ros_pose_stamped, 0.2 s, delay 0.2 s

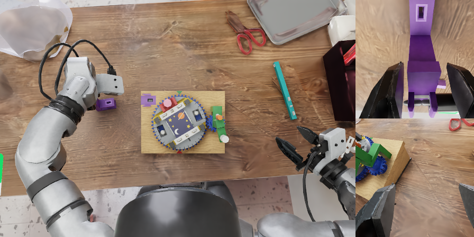R 199 -268 142, 76 46 -45, 39 -89 -25, 65. L 336 240 79, -4 20 -98, -99 -13 1, 45. Camera 106 9 737, 24 -1 -97, -5 -100 0
right_pose: {position: {x: 0.1991, y: -0.2684, z: 0.1415}, orientation: {x: -0.844, y: -0.109, z: -0.480, w: 0.212}}
right_gripper: {position: 0.0651}
left_pose: {position: {x: 0.3357, y: 0.2397, z: 0.0792}, orientation: {x: -0.748, y: 0.656, z: 0.080, w: 0.065}}
left_gripper: {position: 0.0447}

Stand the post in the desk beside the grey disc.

right_pose: {position: {x: 0.1992, y: -0.2682, z: 0.1414}, orientation: {x: -0.844, y: -0.108, z: -0.480, w: 0.212}}
right_gripper: {position: 0.0665}
left_pose: {position: {x: 0.3375, y: 0.2358, z: 0.0808}, orientation: {x: -0.746, y: 0.658, z: 0.074, w: 0.063}}
left_gripper: {position: 0.0458}
